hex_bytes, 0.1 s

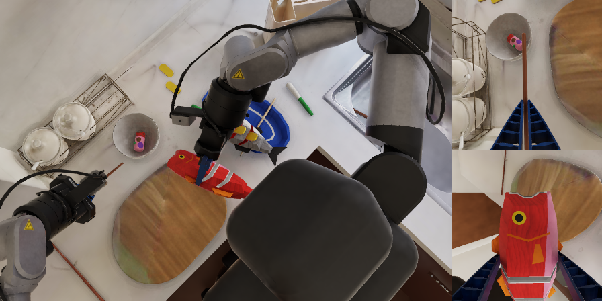R -47 834 126, -30 71 -63, 29 70 65, 77. L -336 916 98, 22 86 46, 63 24 -74, 6. Camera 1240, 0 98 21, 100 0 0

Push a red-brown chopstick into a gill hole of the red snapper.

800800800800800800A2F8B17C67FF7FA864934FFF
